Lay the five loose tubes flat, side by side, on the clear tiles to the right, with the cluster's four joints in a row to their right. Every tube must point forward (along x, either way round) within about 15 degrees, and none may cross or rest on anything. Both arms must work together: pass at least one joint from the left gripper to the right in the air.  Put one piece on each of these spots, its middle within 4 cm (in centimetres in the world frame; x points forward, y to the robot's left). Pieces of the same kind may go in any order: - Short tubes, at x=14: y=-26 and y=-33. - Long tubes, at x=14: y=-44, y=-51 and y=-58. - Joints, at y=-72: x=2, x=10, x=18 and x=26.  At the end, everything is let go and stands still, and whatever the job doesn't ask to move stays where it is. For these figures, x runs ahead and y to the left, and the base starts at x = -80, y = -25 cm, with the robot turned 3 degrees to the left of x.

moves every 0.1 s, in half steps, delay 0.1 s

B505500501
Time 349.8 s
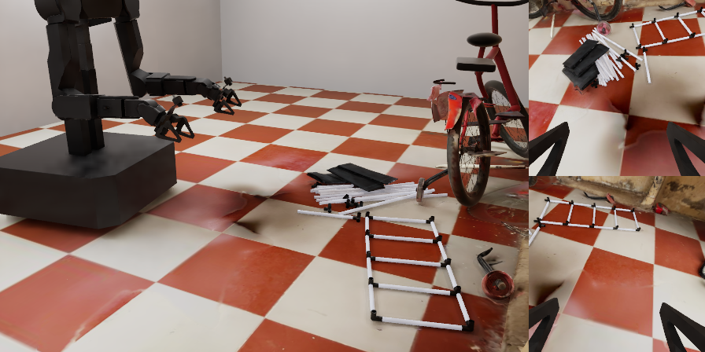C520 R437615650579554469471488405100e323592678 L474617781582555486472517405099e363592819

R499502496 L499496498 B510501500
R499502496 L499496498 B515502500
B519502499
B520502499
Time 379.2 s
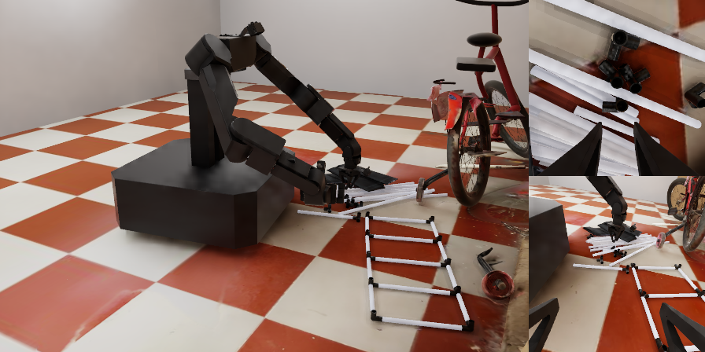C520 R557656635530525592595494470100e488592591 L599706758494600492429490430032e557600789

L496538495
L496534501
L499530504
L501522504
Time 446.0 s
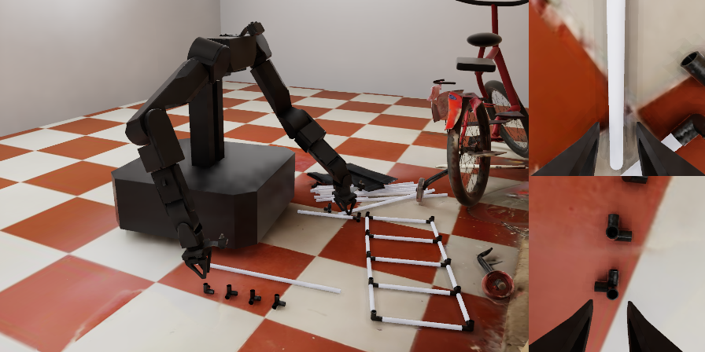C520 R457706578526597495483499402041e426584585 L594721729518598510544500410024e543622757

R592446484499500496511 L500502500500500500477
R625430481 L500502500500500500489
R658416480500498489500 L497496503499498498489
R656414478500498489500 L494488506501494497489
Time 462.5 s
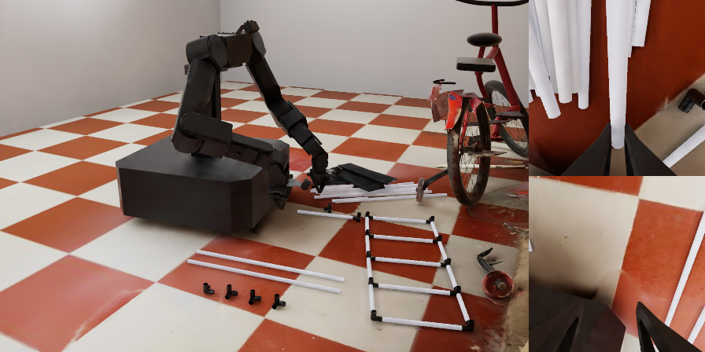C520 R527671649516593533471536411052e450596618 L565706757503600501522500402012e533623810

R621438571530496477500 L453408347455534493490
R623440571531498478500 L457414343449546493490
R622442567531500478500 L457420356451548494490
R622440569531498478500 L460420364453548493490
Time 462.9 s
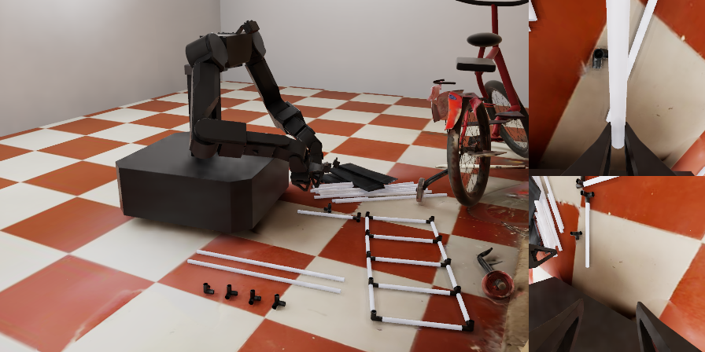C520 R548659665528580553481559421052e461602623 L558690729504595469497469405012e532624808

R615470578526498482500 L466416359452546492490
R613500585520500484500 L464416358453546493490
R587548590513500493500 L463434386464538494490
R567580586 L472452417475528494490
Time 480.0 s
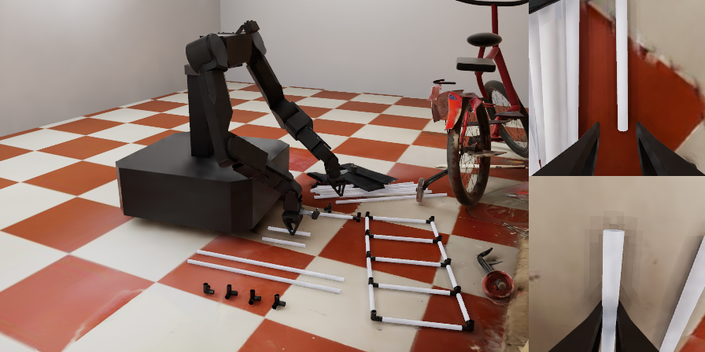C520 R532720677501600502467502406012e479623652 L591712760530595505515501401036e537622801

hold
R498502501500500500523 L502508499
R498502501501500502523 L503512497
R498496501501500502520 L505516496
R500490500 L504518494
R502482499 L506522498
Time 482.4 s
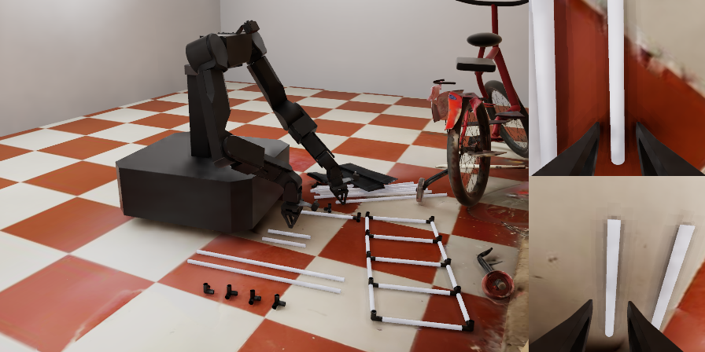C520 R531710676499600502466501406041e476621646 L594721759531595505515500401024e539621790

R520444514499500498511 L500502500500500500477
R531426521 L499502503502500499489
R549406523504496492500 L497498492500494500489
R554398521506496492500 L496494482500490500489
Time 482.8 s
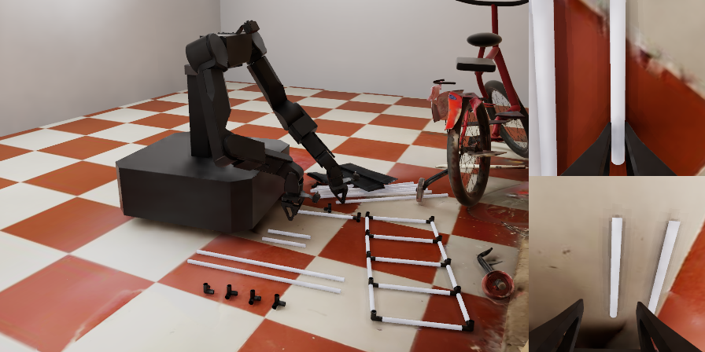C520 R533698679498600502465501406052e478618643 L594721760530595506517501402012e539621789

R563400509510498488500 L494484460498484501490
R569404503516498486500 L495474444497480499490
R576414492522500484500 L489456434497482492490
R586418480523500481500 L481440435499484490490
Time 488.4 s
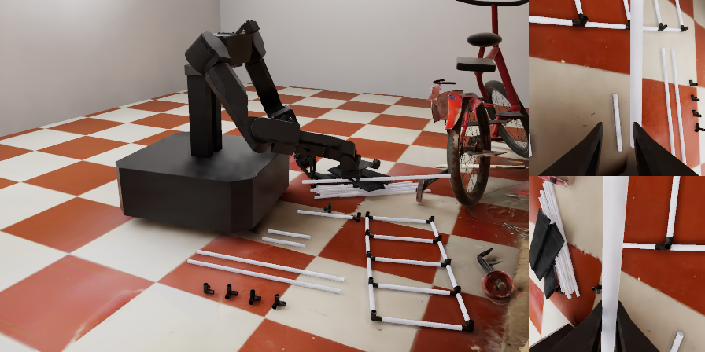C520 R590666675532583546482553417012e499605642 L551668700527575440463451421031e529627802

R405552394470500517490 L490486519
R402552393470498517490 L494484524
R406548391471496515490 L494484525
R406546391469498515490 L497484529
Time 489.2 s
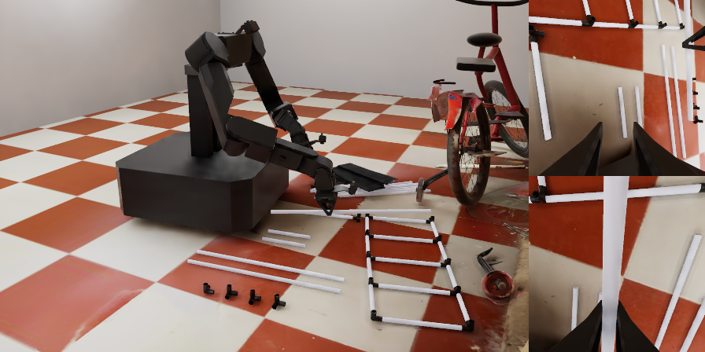C520 R556682631514599508475511404012e478600626 L550663711526576440461452421031e530624812

R361570469484502514490 L515492535
R353574512492500513490 L512496534
R358572538500502511490 L513496529
R364568555503502509490 L511496526
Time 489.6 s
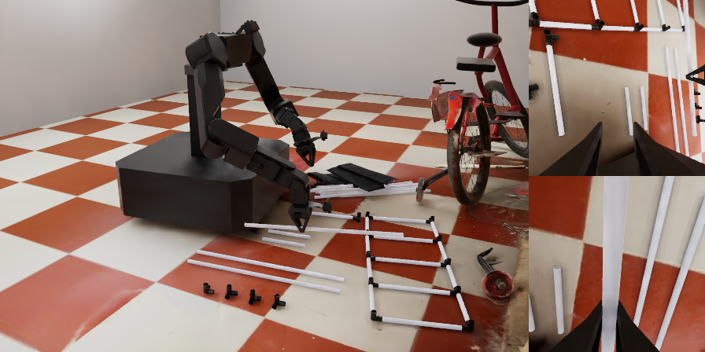C520 R530695628507600499470501404012e464602623 L552662717527576440462452421031e530622818

R367564556503504509490 L511494524
R368562553505504507490 L508496523
R368562553505506507490 L508498523
R398572536505506507490 L507498519
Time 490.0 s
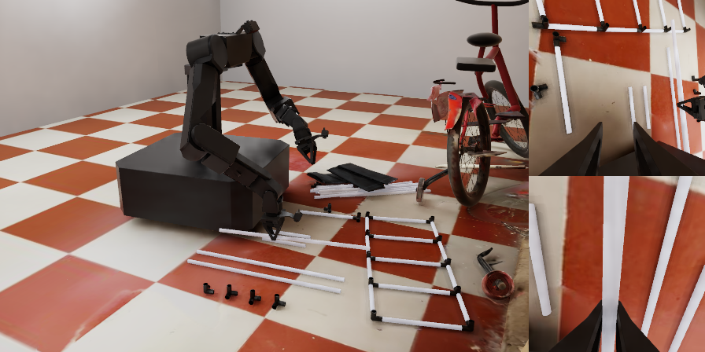C520 R506707637503600499467500406012e452607625 L554661721527576440462452421031e530620822

R435582527504502505490 L508498516
R470574504 L506498511
R480562505 L505498509
R485536501 L503500508
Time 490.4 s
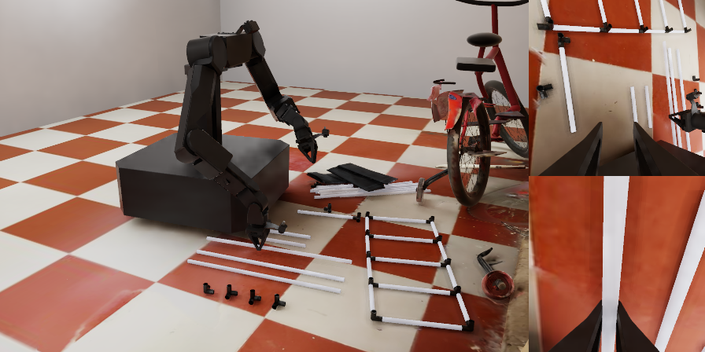C520 R499718640502600502466502406012e448611629 L555660723527576440462452421031e530619824

R490516495 L502500506
R497506497
R499504498
R500504500
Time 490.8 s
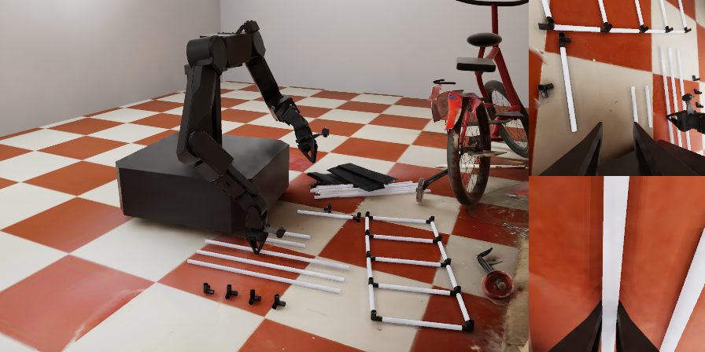C520 R497721640501600501465501406012e449613631 L554660724527576440461452421031e530619825

R501504502
R501504502
R501504502
hold
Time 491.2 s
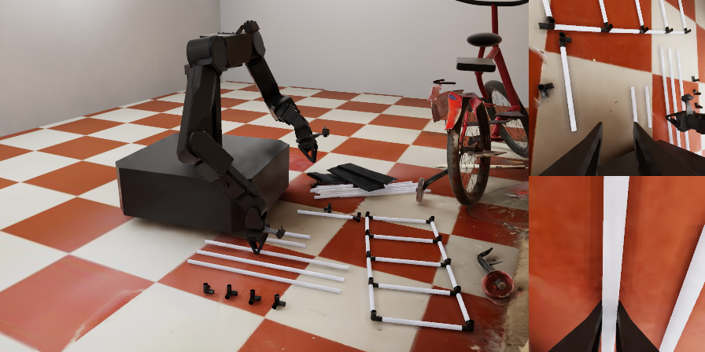C520 R497721640501600501465501406012e450613631 L555660724527576440462451421031e529619825

R501502502500500500523
R500502500500500500523
R500502500500500500519
hold
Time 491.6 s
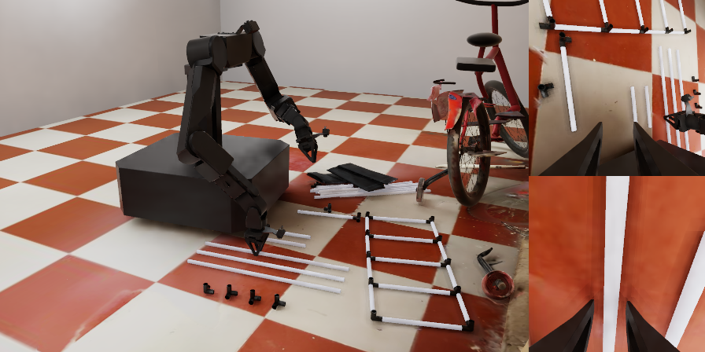C520 R497721640501600501465501406033e450613631 L555660724527576440463451421031e529619825

hold
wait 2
R500474500
R500446500
R513398502499498490500
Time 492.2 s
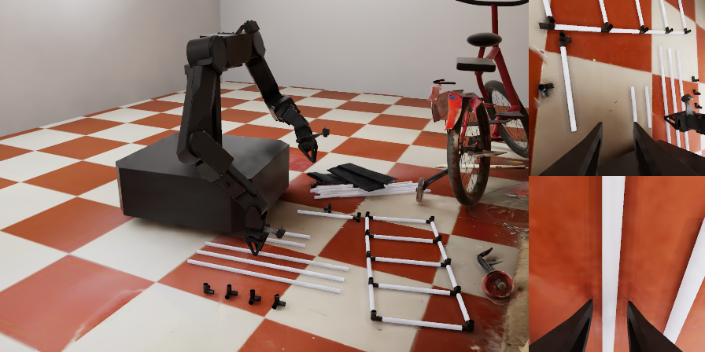C520 R498718640500600501465501406033e448610629 L555660724527576440463451421031e529619825

R521368493496498482500
R528354496495496474500
R534352501494496470500
R538354505495496468500
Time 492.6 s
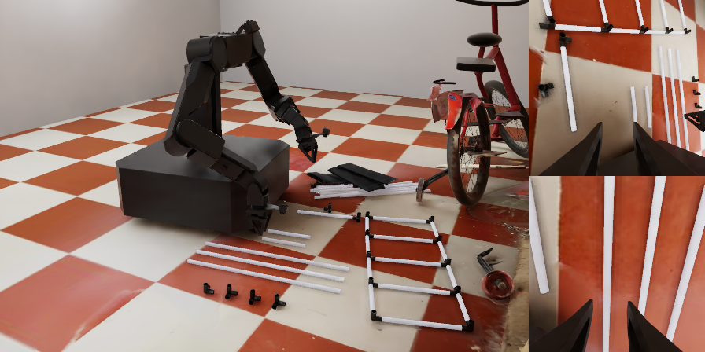C520 R504692636514599494464499407033e440598620 L555660724527576440463451421031e529619825

R537356504493496469500
R526384501495496474500
R519410506497496480500
R500456506499498492500
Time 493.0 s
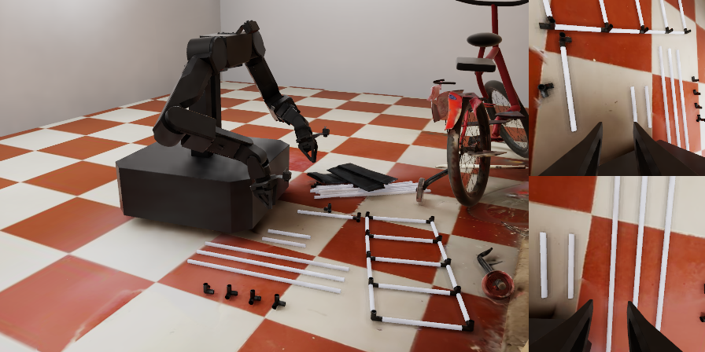C520 R511669634532594489465501406033e435589615 L555660724527576440463451421031e529619825

R494484508
R489500504
R488502502
R488502502
R486502503
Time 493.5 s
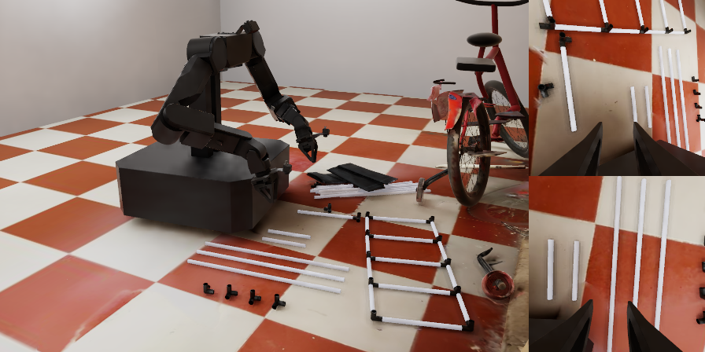C520 R511667635534594489466501406033e434587614 L555660724527576440463451421031e529619825

R492500501
hold
hold
hold
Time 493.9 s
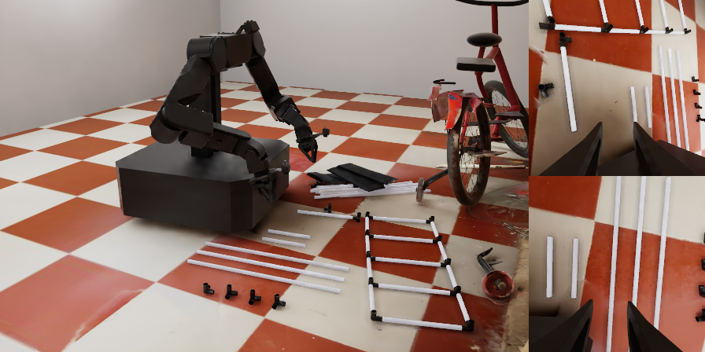C520 R511666635533594489466501406033e433587614 L555660724527576440463451421031e529619825

hold
hold
hold
hold
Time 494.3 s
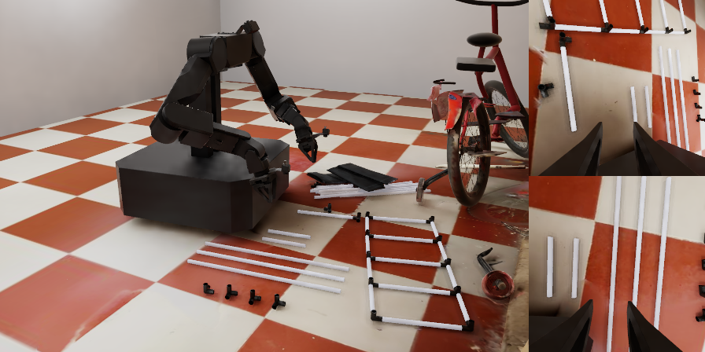C520 R510666635533594489466501406033e433586614 L555660724527576440463451421031e529619825

hold
hold
hold
hold
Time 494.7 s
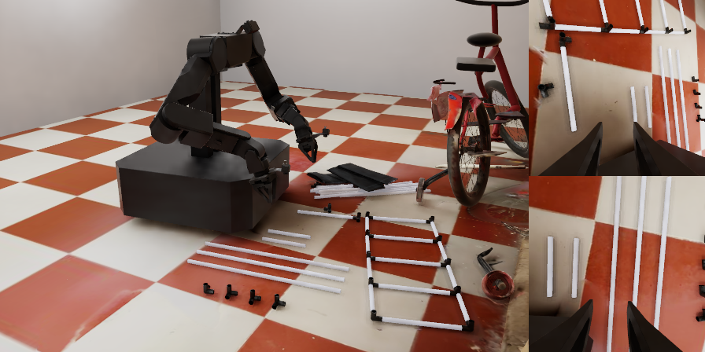C520 R510666635533594489466501406033e433586614 L555660724527576440463451421031e529619825

hold
hold
hold
hold
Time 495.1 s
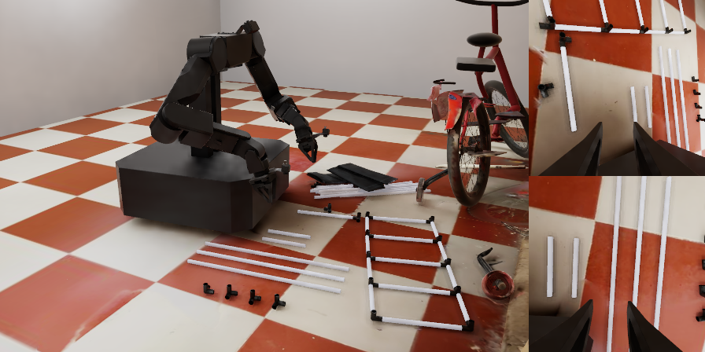C520 R510666635533594489466501406033e433586614 L555660724527576440463451421031e529619825

done
